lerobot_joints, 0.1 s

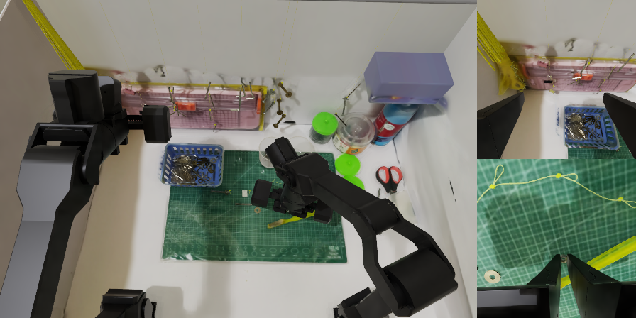R joints 26 101 56 -46 0 39, 254 -105 14, -1 0 -100, -23 -97 0, 5. L joints 0 70 73 -43 -1 -1, 352 233 291, 77 2 -64, 2 -100 0, 86. Camera 24 14 790, 43 1 -90, 3 -100 0
{"right_j1.pos": 25.9, "right_j2.pos": 100.5, "right_j3.pos": 56.0, "right_j4.pos": -45.9, "right_j5.pos": 0.0, "right_j6.pos": 39.3, "right_grip.pos": 6, "left_j1.pos": 0.1, "left_j2.pos": 69.7, "left_j3.pos": 72.9, "left_j4.pos": -43.3, "left_j5.pos": -1.0, "left_j6.pos": -0.8, "left_grip.pos": 100}

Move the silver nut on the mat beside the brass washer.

{"right_j1.pos": 25.9, "right_j2.pos": 99.1, "right_j3.pos": 58.2, "right_j4.pos": -49.6, "right_j5.pos": 0.0, "right_j6.pos": 39.3, "right_grip.pos": 0, "left_j1.pos": 0.1, "left_j2.pos": 69.7, "left_j3.pos": 72.9, "left_j4.pos": -43.3, "left_j5.pos": -1.0, "left_j6.pos": -0.8, "left_grip.pos": 100}
